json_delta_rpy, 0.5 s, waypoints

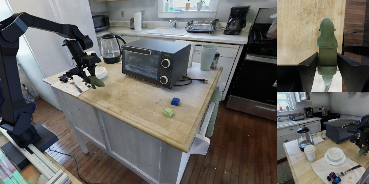R 349 -10 92, 1 -34 -94, -100 -2 0, 34. Camera -54 -561 413, 70 46 -55, 51 -86 -5

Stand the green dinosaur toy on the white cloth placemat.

{"arm": {"position": {"x": 31.0, "y": 73.0, "z": 22.0}, "rotation": {"roll": 5.2, "pitch": 1.7, "yaw": 33.5}, "grip": 0.32}}
